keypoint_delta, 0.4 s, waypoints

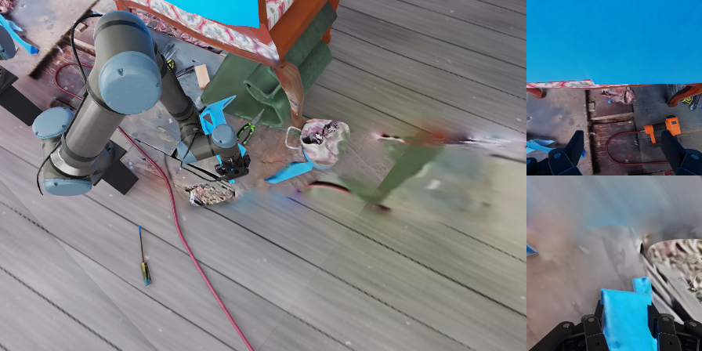R -145 1142 505, 0 100 0, -94 0 -34, 49. L -966 539 1164, 27 89 38, 82 0 -58, 88. Camera 1188, -2 92 39, 100 3 0

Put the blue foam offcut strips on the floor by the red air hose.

R486427517463500488539501513
